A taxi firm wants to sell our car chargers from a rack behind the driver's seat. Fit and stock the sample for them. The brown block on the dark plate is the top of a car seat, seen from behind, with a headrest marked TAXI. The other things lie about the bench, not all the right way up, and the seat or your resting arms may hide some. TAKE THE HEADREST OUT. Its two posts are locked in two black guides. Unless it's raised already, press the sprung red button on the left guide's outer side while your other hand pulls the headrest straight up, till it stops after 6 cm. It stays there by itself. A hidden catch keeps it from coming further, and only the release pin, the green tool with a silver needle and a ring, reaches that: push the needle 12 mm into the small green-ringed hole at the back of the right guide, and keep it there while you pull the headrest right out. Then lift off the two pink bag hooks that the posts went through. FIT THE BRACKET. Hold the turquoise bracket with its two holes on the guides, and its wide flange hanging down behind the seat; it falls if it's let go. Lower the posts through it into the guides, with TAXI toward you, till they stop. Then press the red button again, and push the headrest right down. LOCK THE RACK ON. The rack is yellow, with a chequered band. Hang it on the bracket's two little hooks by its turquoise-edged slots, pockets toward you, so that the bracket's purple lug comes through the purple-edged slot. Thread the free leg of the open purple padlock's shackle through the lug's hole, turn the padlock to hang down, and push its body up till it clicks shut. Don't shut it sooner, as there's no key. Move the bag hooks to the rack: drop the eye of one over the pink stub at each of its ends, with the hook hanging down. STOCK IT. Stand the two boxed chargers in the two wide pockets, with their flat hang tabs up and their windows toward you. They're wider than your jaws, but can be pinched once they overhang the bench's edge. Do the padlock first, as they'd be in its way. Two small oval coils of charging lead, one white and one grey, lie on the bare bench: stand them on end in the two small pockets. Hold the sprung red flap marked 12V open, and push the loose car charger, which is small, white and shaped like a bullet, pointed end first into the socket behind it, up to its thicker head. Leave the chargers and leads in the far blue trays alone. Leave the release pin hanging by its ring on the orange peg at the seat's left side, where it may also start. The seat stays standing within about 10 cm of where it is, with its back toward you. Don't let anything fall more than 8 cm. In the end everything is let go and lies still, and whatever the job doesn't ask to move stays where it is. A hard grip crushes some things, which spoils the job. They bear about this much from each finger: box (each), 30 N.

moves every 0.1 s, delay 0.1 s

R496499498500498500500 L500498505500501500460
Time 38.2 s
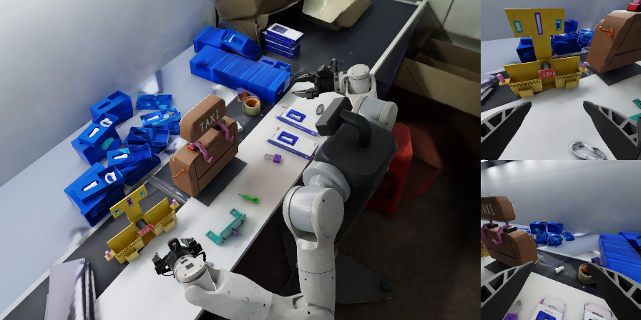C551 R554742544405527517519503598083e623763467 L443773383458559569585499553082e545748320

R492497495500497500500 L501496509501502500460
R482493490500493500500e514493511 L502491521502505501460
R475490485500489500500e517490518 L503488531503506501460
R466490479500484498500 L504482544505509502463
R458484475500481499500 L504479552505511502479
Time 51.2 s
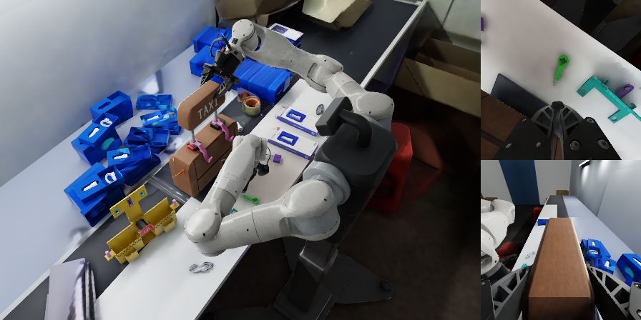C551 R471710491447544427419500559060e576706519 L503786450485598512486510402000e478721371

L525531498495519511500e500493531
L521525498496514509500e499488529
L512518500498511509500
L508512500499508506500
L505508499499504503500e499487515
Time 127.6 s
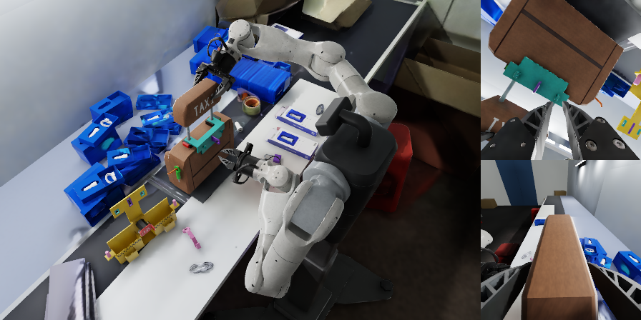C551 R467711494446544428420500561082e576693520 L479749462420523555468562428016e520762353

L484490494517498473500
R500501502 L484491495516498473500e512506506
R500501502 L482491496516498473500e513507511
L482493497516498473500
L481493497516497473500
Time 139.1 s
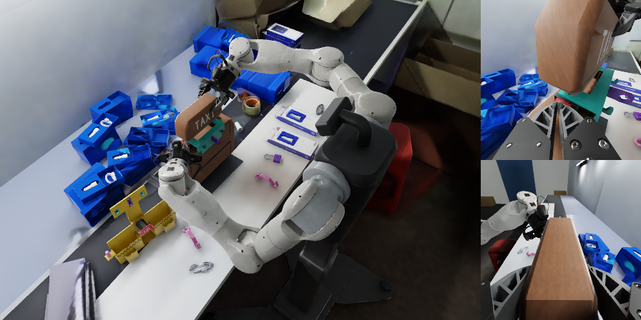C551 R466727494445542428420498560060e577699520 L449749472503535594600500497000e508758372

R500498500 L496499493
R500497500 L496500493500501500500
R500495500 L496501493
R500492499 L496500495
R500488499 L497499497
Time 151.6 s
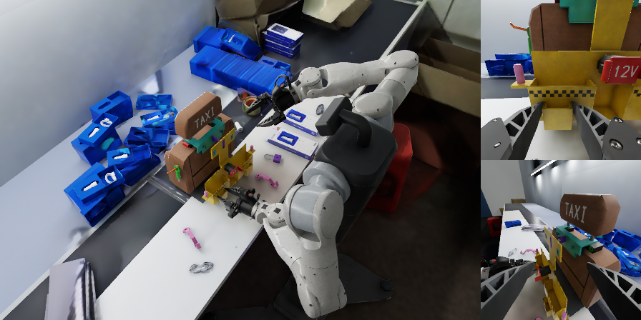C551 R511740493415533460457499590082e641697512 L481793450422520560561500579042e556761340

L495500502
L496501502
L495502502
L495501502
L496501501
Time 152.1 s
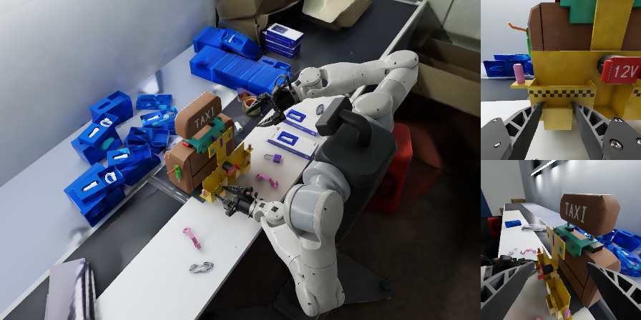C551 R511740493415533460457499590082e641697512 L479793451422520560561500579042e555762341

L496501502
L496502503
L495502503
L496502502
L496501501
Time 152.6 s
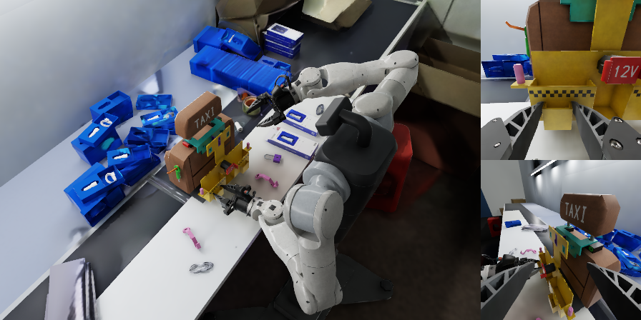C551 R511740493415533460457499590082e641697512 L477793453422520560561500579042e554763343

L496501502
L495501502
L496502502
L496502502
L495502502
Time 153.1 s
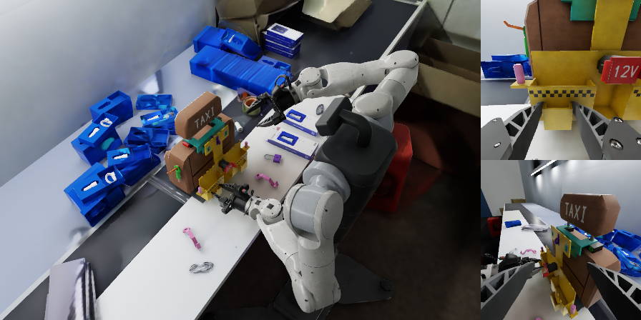C551 R511740493415533460457499590082e641697512 L475793454422520560561500579042e553763344

L496501501
L498501500
hold
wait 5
L499501501
L498501502
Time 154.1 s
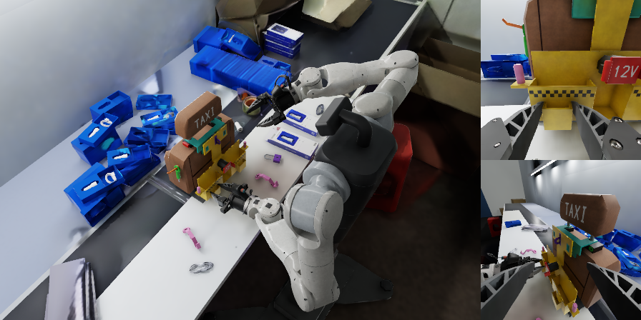C551 R511740493415533460457499590082e641697512 L474793454422520560561500579042e553764345

L496500503
L496500503
L497500502
L498500502
L497500503
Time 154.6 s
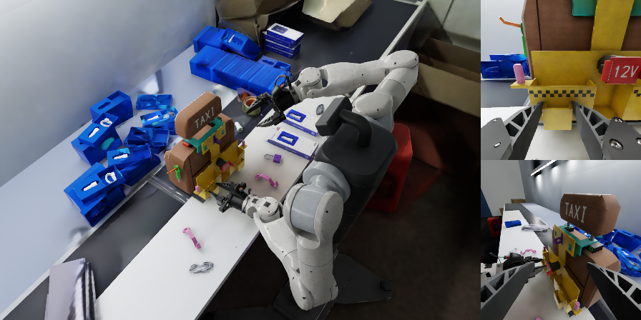C551 R511740493415533460457499590082e641697512 L473793456422520560561500579042e552764346

L497500502
L498500501
L498501502
L498501502
L499500500
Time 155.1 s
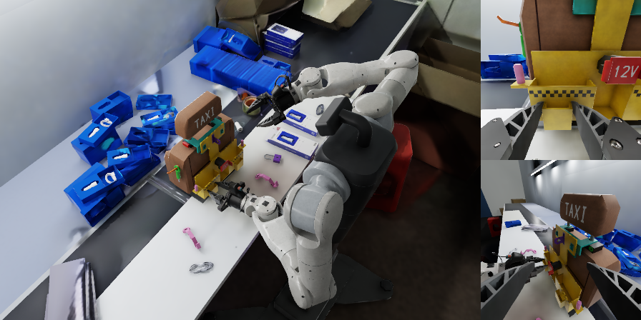C551 R511740493415533460457499590082e641697512 L471793457422520560561500579042e551765347

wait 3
L501502500
L501504500
L501505500
L501505500
L501505500
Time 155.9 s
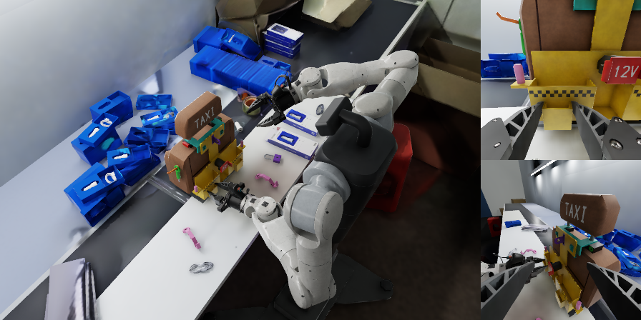C551 R511740493415533460457499590082e641697512 L471795456422520560561500579042e551765347

L501504500
L501503500
L501502500
L501502500
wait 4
R504500500499501497476 L501501500500500499516
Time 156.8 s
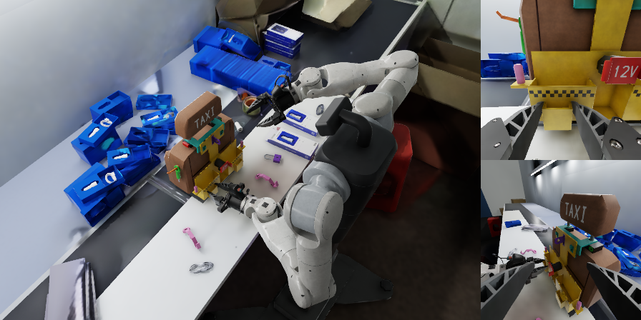C551 R511740493415533460457499590082e642697512 L471795456422520559561500580042e551765348

R507499501499502494476 L501501500500500499516
R516496502497503488487 L501501500500500499513
R523494502496504483500
R529496504497506478500 L502499498
R534500504498507474500 L504498496
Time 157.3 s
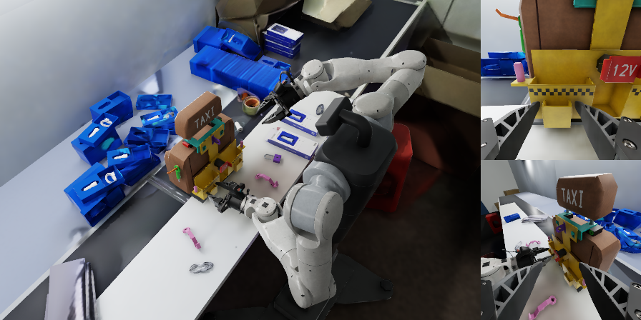C551 R521741494425555463467517593058e645695509 L472795456422520560561499580056e552764346

R531507505502508474500 L513496489
R527512505504509476500 L521494482
R519514502504507481500 L519495480498501499500
R513514502505506485500 L513494480497502498500
R509513501504505489500 L504494473495503496500
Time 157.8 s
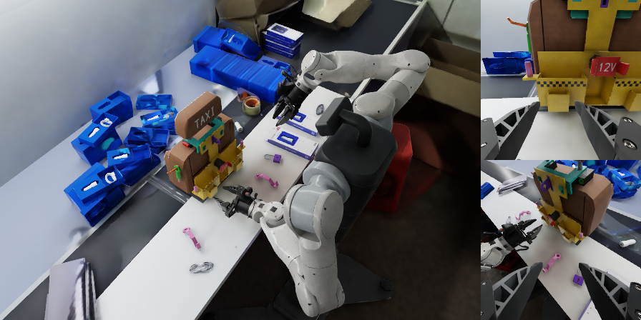C551 R535748497449583477491521597058e645693509 L480794448424524560562500579056e554759337

R508512499503503491500 L499495466493504493500
R507513499502503492500 L487493455489506490500
R508515500502503491500 L479493449486508487500
R507515500502503491500 L470491448485509486500e480469465
R507516501502504491500 L467492449484510486500e477472473
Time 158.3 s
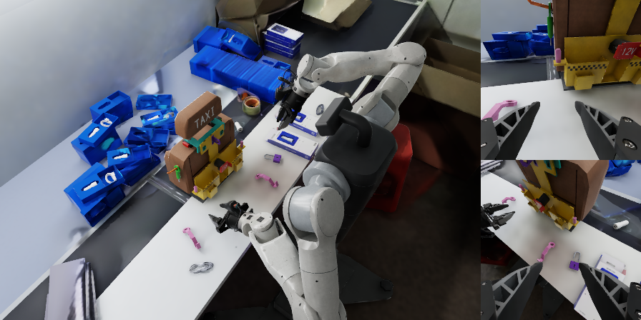C551 R538753498460590485500517599058e640686512 L474794425441554560572501569056e547747319

R507518501503504491500 L468493454486508488500
R506519501503505491500 L471495460487507490500
R506526501503506488500e463448505 L476498467489505492500
R507533503504507484500e443435503 L478497473491504494500
R507546506504508480500 L486498483495503495500
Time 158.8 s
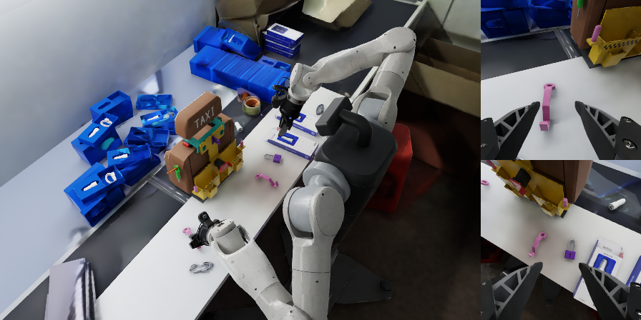C551 R541765500477597494515509598058e623675515 L461793406461576552581500559056e535736311

R503555508504509478500 L489497489497501498500e481481493
R499554507502506479500 L495499495e484482493
R495548506500504482500 L497499497
R493538506498503486500
R493531505498501489500
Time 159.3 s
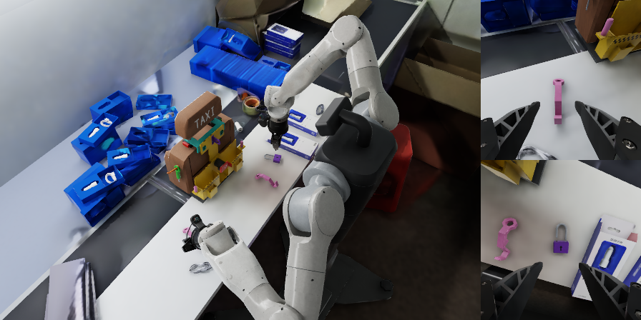C551 R540789503510599497527500596058e587667516 L459793403464578550581500559056e529729308

R494521504499501493500e468511494 L499499500e491489497
R496513502499501496500e478505494 Le489487496
R499505503
R501502501
hold
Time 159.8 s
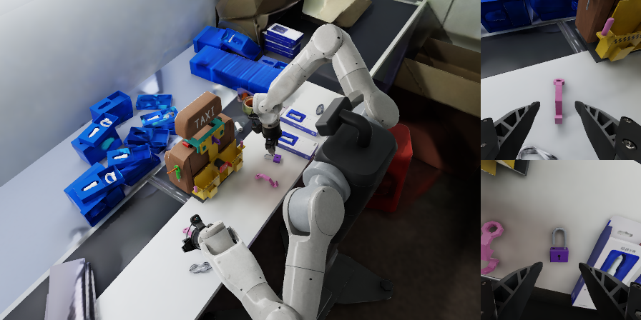C551 R538795504517598496528499596058e575671514 L459792403463578550581500559056e527727308

hold
R502504500 L498503503500500500478
R503508499 L496506505500500499478
R505518498 L493514509500500499488
R506525498500501500500 L489519512e477502509
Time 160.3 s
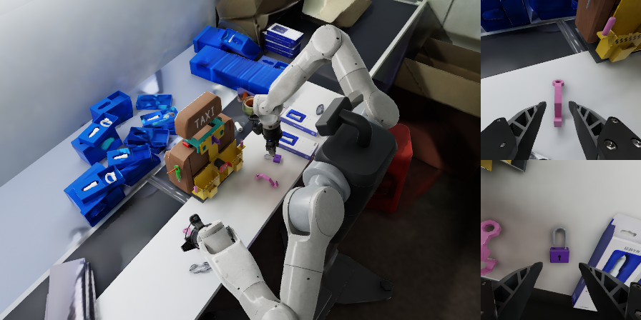C551 R539798504517598496528499596058e574673514 L457795405464578551581500558035e524728309

R507525498 L490520511e479504510
R505523499 L490518510
R503516499e491508498 L493514507
R502510500e492504497 L495508504
R501504502 L498504502
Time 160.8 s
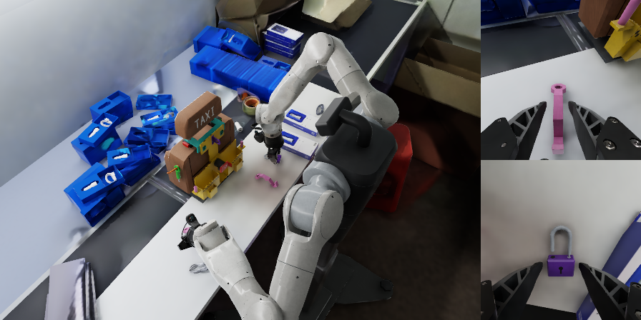C551 R541808503517598495529500596058e571679515 L453803410464579550581500558035e518731313

R501502501
hold
hold
R500500500500500500460 L500500500500500500465
R500500501500500500460 L500500500500500500465
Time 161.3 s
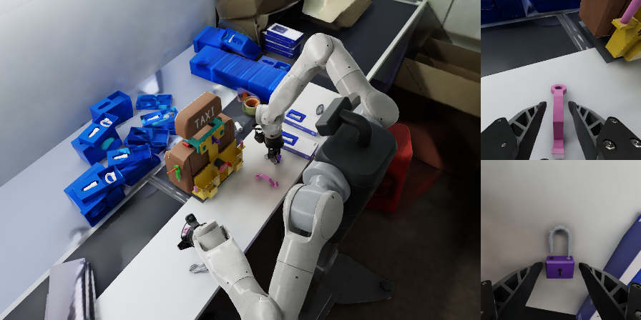C551 R541808503517598495529500596043e570679515 L453803410464578550581500558021e517732314

R500500501500500500460 L500500500500500500480
R500500500501500500463 L500500500499500500488
R500500500501500500463 L500500500499500500488
R500500500500500500463 L500500500500500500488
hold
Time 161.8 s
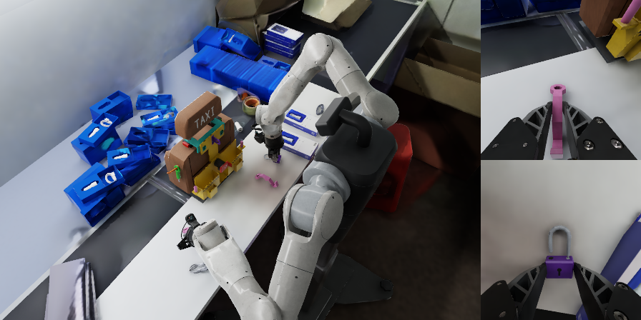C551 R541808503517598496528499596038e570679515 L453803410464579550581500559014e517732314

hold
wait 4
R500494500 L500494499
R500489500 L500489499
R499476500 L499476501
R499466500500501501490 L500467502
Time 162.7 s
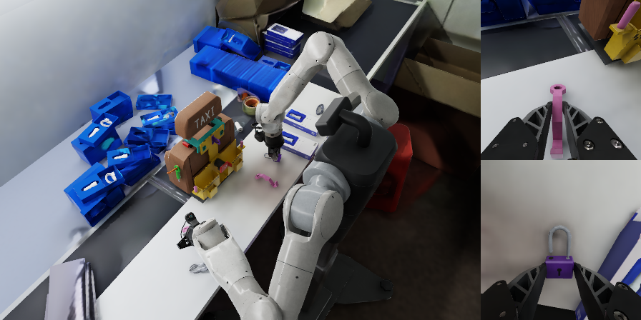C551 R542804503518598495529499596038e575675515 L454799410465579550581499559014e517729313

R495456502496506505490 L500461511507504504490e497480491
R493450503492511509490 L503461519512507506490e501480490
R490449505488517514490 L507466529518511509490
R488450504485521517490 L508467538523513512490
R488455503484522518490 L509474537524513511490
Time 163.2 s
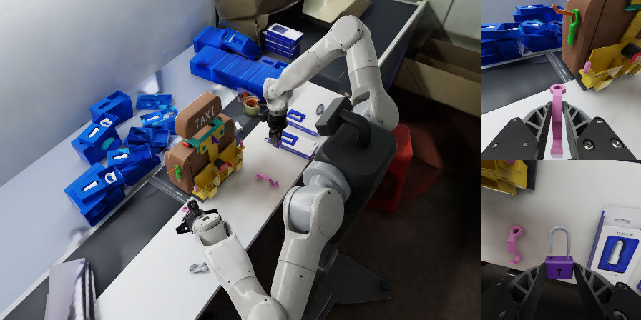C551 R539780504497597477548522585038e597667516 L456778423465557574589497545014e518726310

R487459502485522519490e561503498 L508479536524513511490
R487464501485522519490e556509495 L505487532521512509490
R487467502485522518490 L504492528518510508490
R487469500484522518490 L501502520513506506490
R486470499485522519490 L501510514509504504490
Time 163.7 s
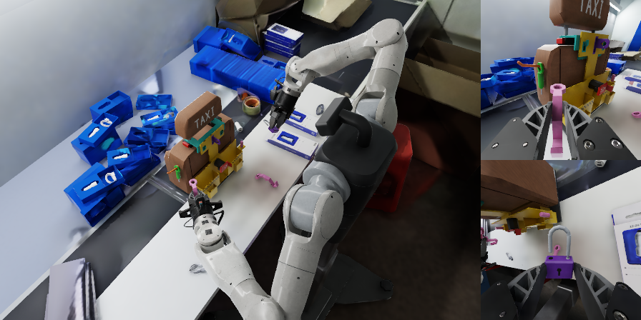C551 R532762505453580461563561549038e625670514 L460772439476521595597499525014e519734315

R486472498485522518490 L499517507505502502490
R487474498484523517490 L498521503
R488477498485523516490 L498515501
R489480496485522516490 L499508501
R489484494486520514490 L500503501
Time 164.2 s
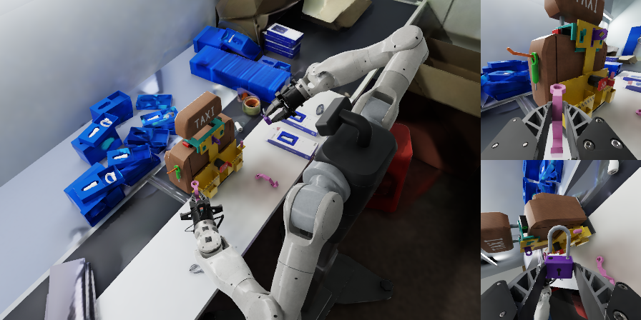C551 R524749504416547471548588503038e639674509 L459780440477517596597500523014e520741319

R490487493487519512490
R491489493489515510490
R491491492490512508490
R489489495492511508490
R489488494493510509490
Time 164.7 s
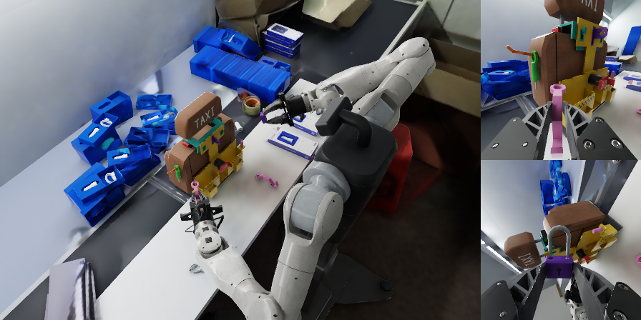C551 R520746503405529490531592475038e647684506 L459780440477517596597500523014e521742320

R490489493494508508490
R492492495494508506490
R492492495494508506490
R491492494495508506490
R491493493495507505490
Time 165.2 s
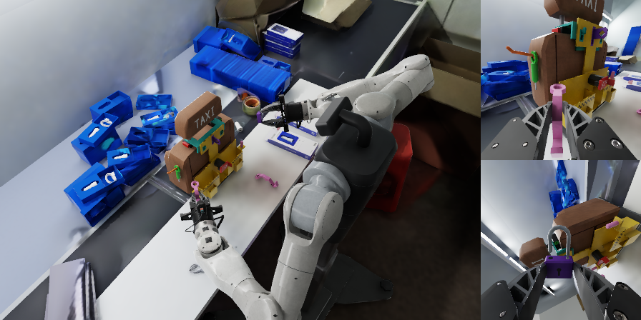C551 R516743501402518504516591462038e650698505 L459780440477517596597500523014e521742320

R491494493495506505490
R491493494496507505490
R492494494496507504490
R491494492496506505490
R491495493496507505490
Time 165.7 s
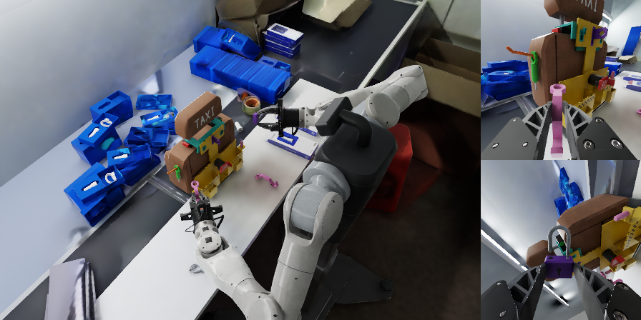C551 R512742498402512515504589454038e648711504 L459780440477517596597500523014e521742320

R488496491496508505490e490535498
R486496489496508505490e493555484
R478497481497511506490
R472499476497515506490
R464505465503512502490e445580462
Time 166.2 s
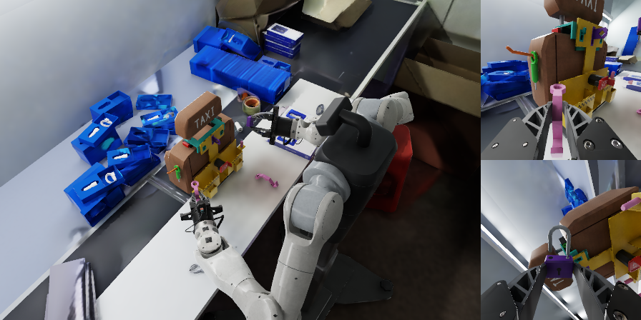C551 R504743493407506536487587452038e638736497 L459780440477517596597500523014e521742320

R460511460510510498490e436563464
R464512464513506496490
R469511468515501494490
R473510475517499493490e467514488
R475511476517498493490e474514483
